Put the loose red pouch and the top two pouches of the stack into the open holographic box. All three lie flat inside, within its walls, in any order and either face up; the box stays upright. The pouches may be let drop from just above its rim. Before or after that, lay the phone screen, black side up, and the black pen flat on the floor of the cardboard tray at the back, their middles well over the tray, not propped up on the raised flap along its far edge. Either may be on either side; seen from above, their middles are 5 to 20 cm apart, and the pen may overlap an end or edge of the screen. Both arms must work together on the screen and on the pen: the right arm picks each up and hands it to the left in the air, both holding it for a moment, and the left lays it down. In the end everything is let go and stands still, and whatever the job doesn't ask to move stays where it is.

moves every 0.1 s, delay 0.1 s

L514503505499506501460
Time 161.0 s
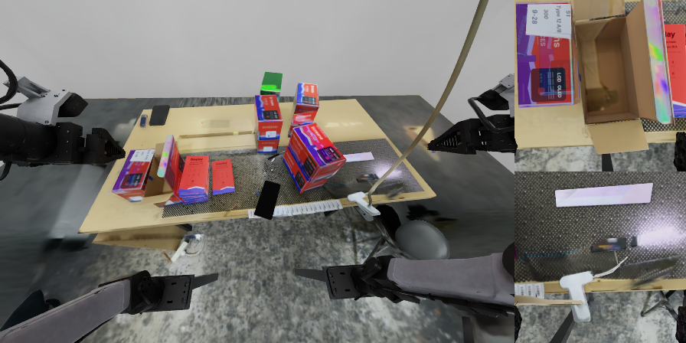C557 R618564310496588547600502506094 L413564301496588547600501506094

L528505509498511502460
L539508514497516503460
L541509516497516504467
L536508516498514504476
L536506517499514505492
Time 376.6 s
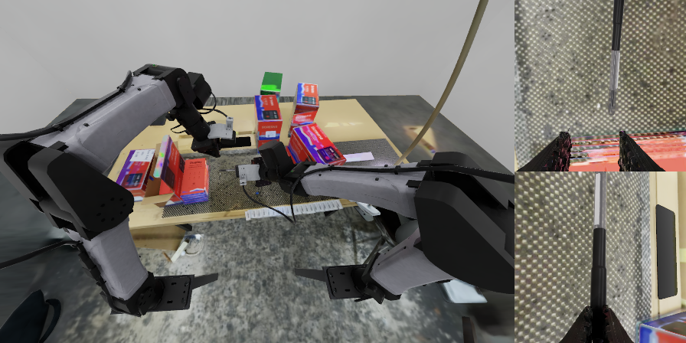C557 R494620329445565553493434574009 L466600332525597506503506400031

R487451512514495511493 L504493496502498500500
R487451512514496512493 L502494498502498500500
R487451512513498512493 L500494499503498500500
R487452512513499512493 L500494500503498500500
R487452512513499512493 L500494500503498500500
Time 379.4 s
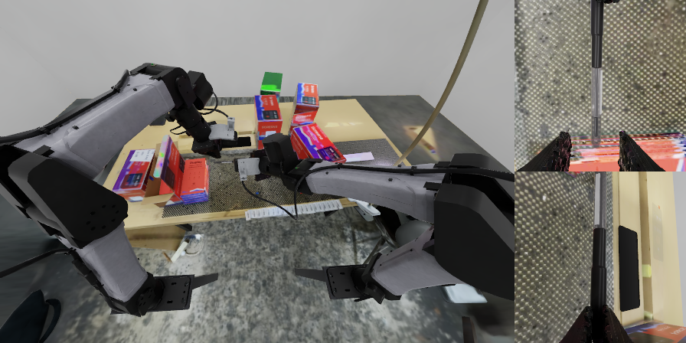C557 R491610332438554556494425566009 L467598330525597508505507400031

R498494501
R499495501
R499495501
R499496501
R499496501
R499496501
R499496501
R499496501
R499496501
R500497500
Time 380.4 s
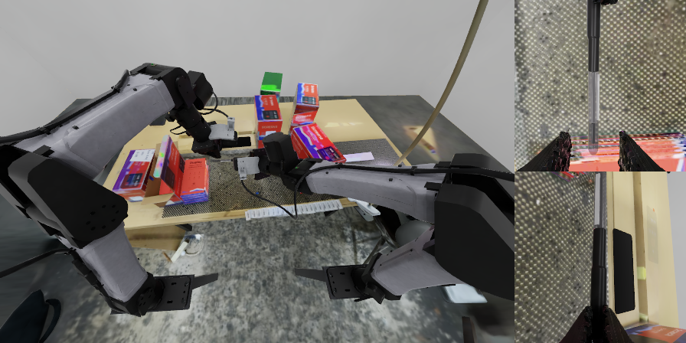C557 R490609332437553557495424565009 L467598330525597508505507400031

hold
hold
hold
hold
hold
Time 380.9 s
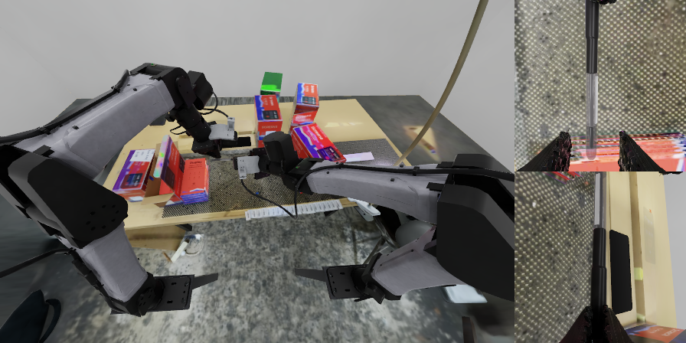C557 R490608333436552557496424565009 L467598330525597508505507400031

L503509502
L504517503
L504517504
L505515506
L505513508
L505514507
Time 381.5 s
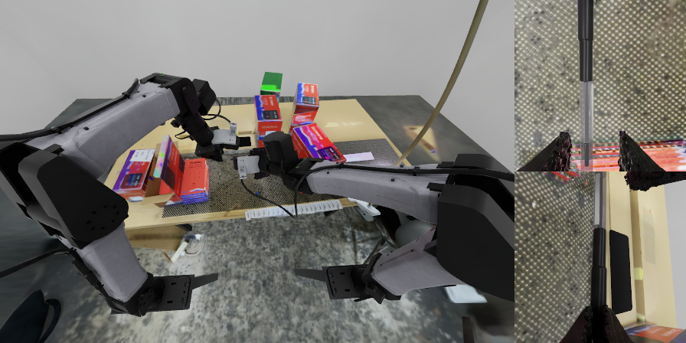C557 R490608333436552557496424565009 L468603330525597507504506400031

L504513506
L504511506
L503512505
L503513504
L503513504
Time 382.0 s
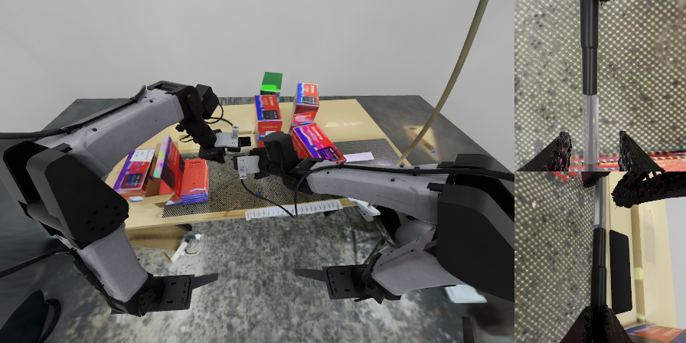C557 R490608333436552557496424565009 L469607331525596508503507400031

L503512504
L503510504
L502508503
L501507502
L500507502
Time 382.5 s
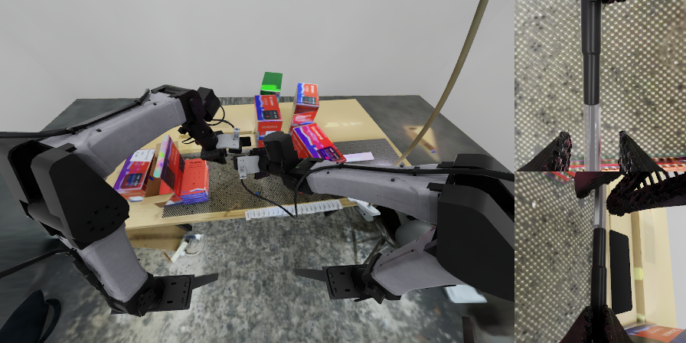C557 R490608333436552557496424565009 L470609332525596509503508400031

L500507501
L500507501
L500507501
L500507502
L500506502
L500506502
L500506501
L500506501
L500506501
L500506501
L500506501
L500506501
L500506501
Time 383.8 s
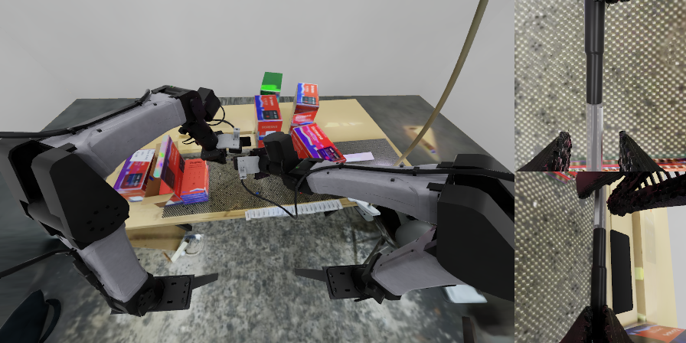C557 R490608333436552557496424565009 L470609332525596509504508400031

L500506501
L500506501
L500506501
L500506501
L500506501
L500506501
L500506500
L500505501
L500503500
L500502500
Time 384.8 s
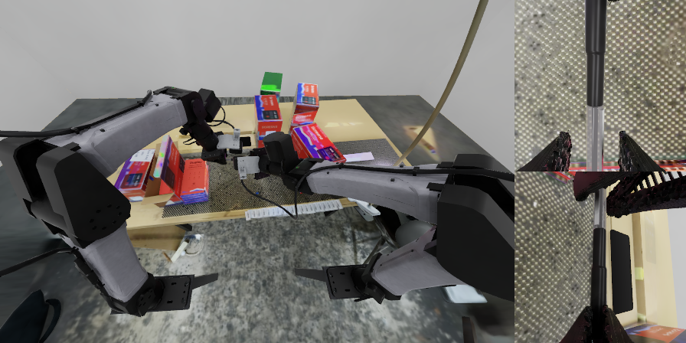C557 R490608333436552557496424565009 L470610332525596509505508400031

hold
L500502500499499500470
L500502500499499500470
L500502500499500500488
L500502500500500500493
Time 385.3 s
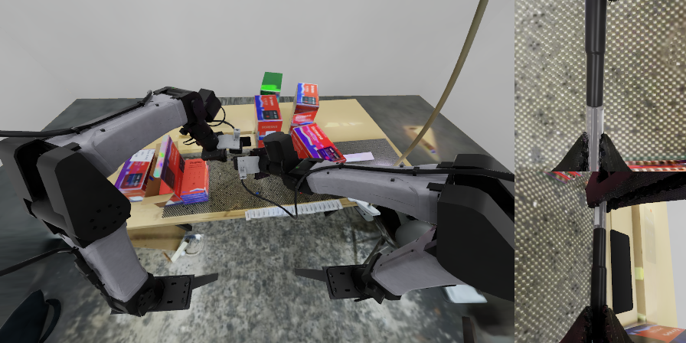C557 R490608333436552557496424565009 L470610332525596508505507400008

L500502500500500500493
L500502500499500500493
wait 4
R500500501500500500528
R499500500500500500528
R499499501500500500521
L500496502
L500494502
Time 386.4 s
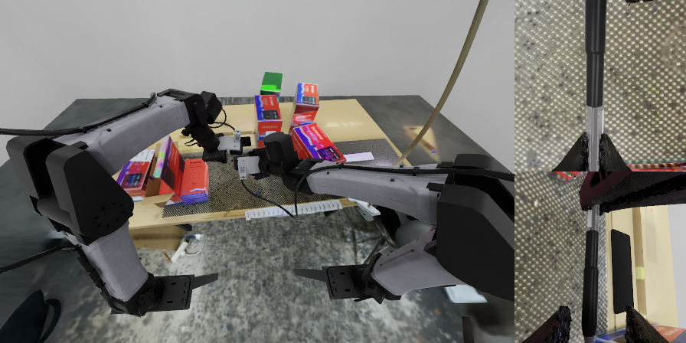C557 R490608332436552557496424565035 L470612332525597507505506400008

L500494502
L500494502
L500495502
R509492491 L500494502
R518484482 L500494502
R520484480 L500495502
R519489472 L500495502
R518501465497501496500 L500495502
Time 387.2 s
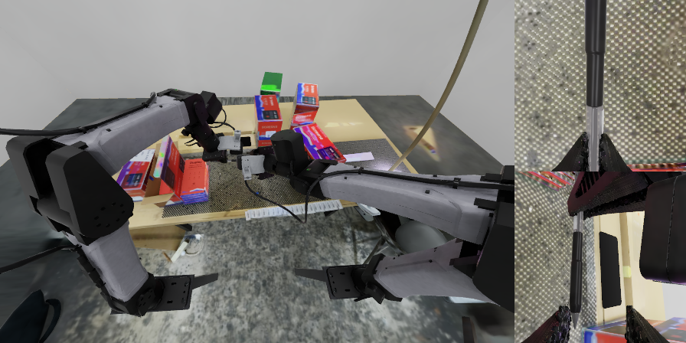C557 R493601329435548558499422563035 L470612332525597507505506400008

R519509456494501494500 L500495502
R515510464495502494500 L500495502
R512508464496504494500 L492496511504498500493
R513512463496506494500 L484498520507496501494
R513516467495506493500 L483498521507496501494
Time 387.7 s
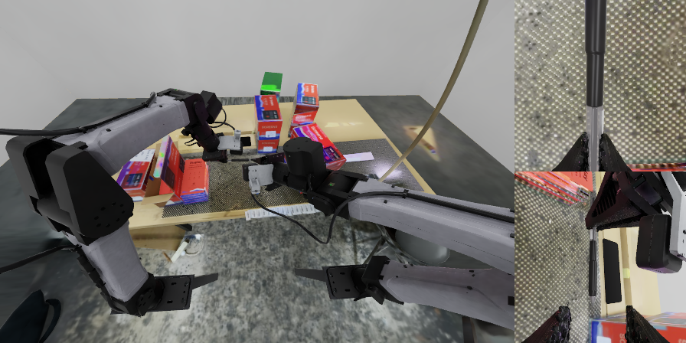C557 R498595315433547557498422563035 L470611333524597508505506400008

R510514481496505494500 L476500529509495501494
R507513496497504495500 L472502534510494501494
R504515500497502495500 L471504538511494502494
R503514500497502495500 L469505540512495502493
R503514500497502495500 L469503542513495503494
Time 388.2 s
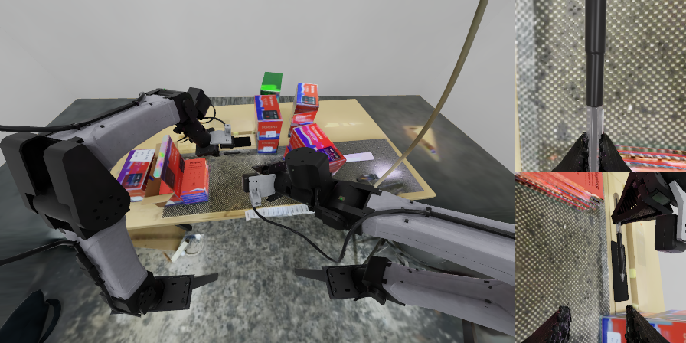C557 R498594309433548557499423563035 L462612341523596516513514402008

R503514500497502495500 L470501542513496502494
R503514500498502495500 L470500544514496503494
R503514500498502495500 L469500544514496503494
R503514500498502495500 L470500543514496503494
R503514500498502495500 L472504545513497503494
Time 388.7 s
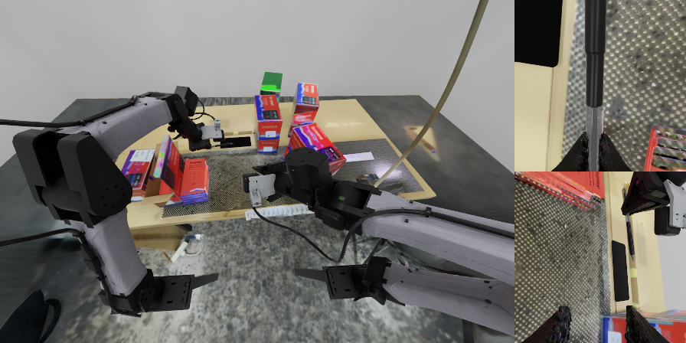C557 R498594308433548557498423563035 L449616355518594529523525406008

R503514500498502495500 L474508546513497503494
R503513500498502495500 L477510546512498502494
R502513500498502496500 L483517543509499502494
R502513500498502496500 L489518541508500502494
R502513500498502496500 L493519537507501502494
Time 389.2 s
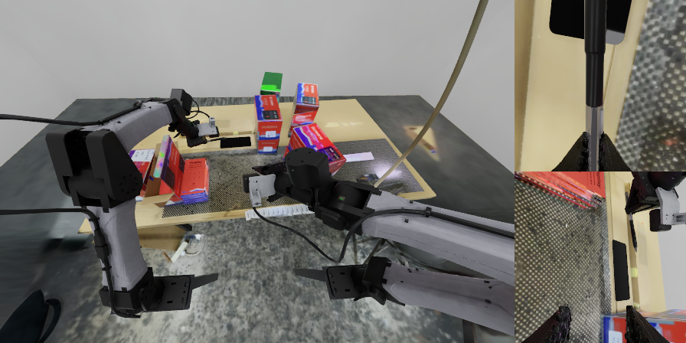C557 R499594308433548557498423564035 L441623369515591538527533410008

R502512500498502496500 L495511525506501502494
R502512500498502496500 L493509521505501502494
R502512500498501496500 L492506519506501503493
R502512500498501496500 L492505520506501503494
R502511500498501496500 L491508516505501503493
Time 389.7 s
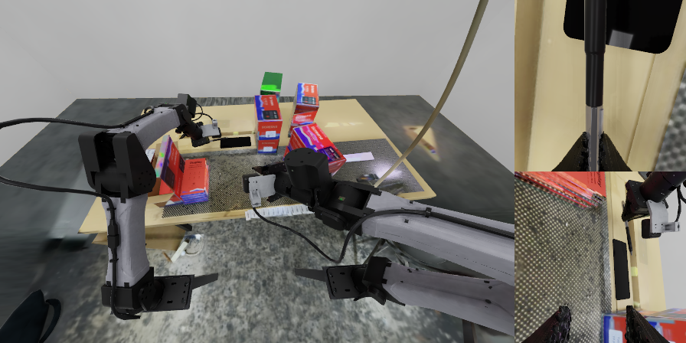C557 R499594308434549557498423564035 L440630376514591540527535410008

R502511500498501496500 L491507515505501503494
R501511501498501497500 L491506513505500503494
R501510501498501497500 L491504513505500503493
R501510501498501497500 L492502512505501503494
R501510501498501497500 L495500509504501501494
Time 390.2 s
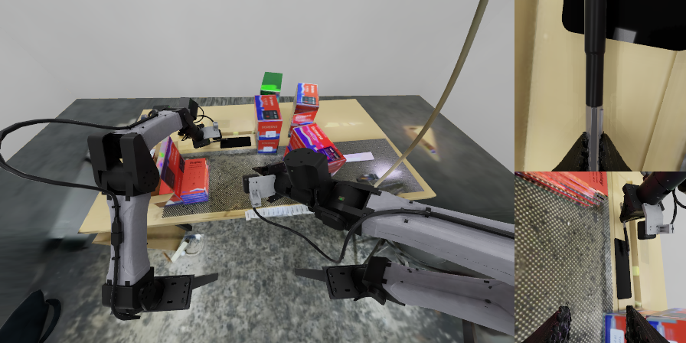C557 R499595308434549557498423564035 L439634378513590541527536411008

R501510501498501497500 L498497506503501500494
R501509501498501497500 L499497504
R501508501499501498500 L499497504
R501503501 L499497504
L499497504
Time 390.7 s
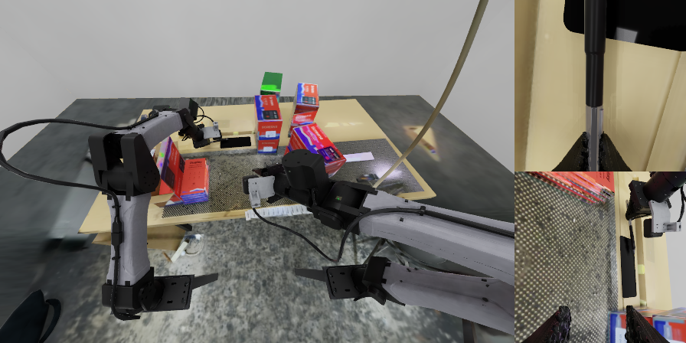C557 R499597308435552556496424565035 L439635379512590541527537411008

L499497504
L499497504
L499498503
L499498503
L499498503
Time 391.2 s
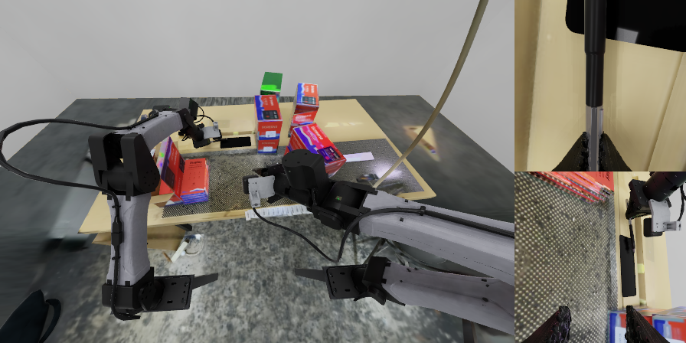C557 R499597308436552557496424565035 L439634379512590542527537411008

L499498503
L499498503
L499498502
L498499502
L499499502
L498499502
L498499502
L499498502
L499499502
L499498502
L498498502
L499498502
L499499502501501499517
L499498502501501499517
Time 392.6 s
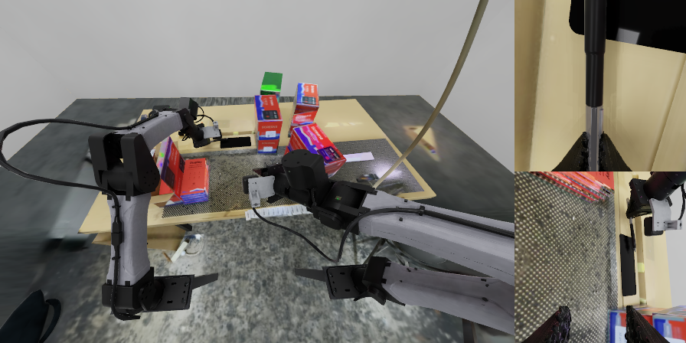C557 R499597309436552557496424565035 L439634379513590542527538411009

L499499501501501500514
L499500499
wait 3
L499501498
hold
hold
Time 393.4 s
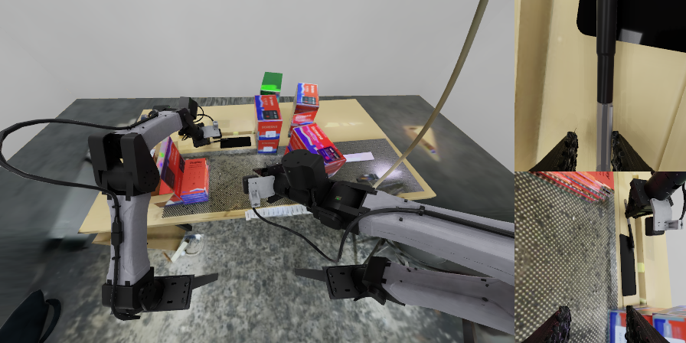C557 R499597309436552557496424565035 L439634380513589544527539412023

L498489493
L497478487
L501462478
L505446470
L510430468
L514422468
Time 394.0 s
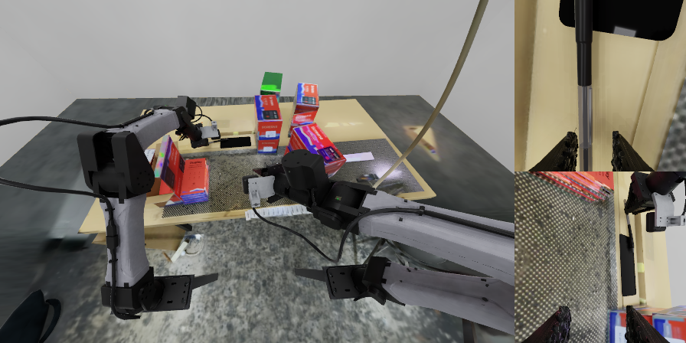C557 R499597309436552557496424565035 L439629375512590541526537411023

L516432469
L517447468
L512469474497499500500
L505482481497498500500
L501487487498497500500
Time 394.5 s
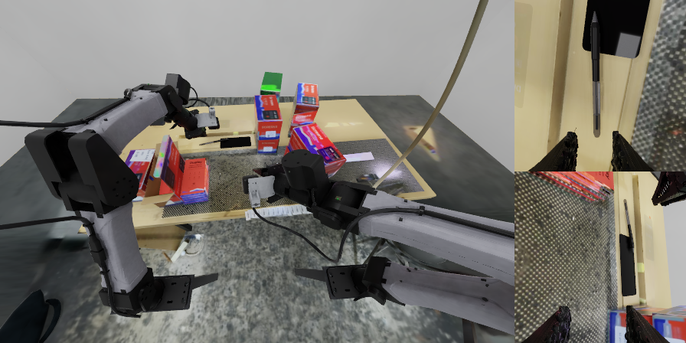C557 R499597309436552557496424565035 L444610368514589544524540411023

L500485490
L500485491
L500484492
L500484492
L500484492
L500484492
L501484492
L500484493
L500484493
L501484492
L501484493
L500484493
L500484493
L500484493
L501484493
L501484493
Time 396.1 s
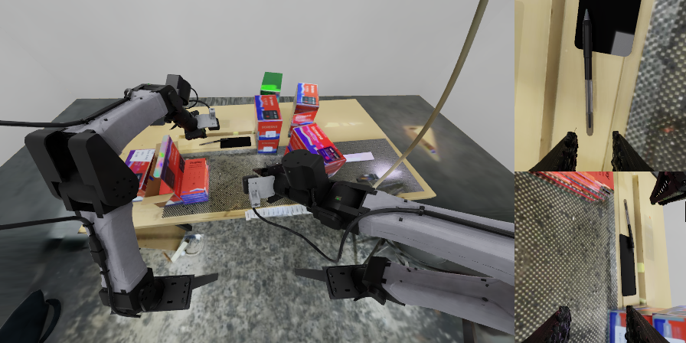C557 R499597309436552557496424565035 L444610367514590542524538411023

L501484493
L501485494
L501485494
L501486495
L501487495
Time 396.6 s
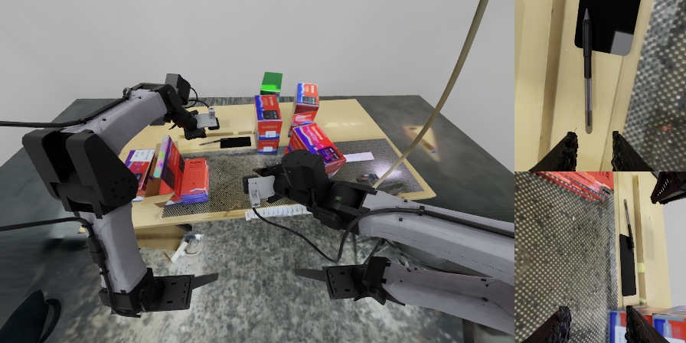C557 R499597309436552557496424565035 L444610367514590542525538411023

L501487495
L501487495
L501487495
L501487495
L501487495
L501488495
L501491496
L502493496
L502494496
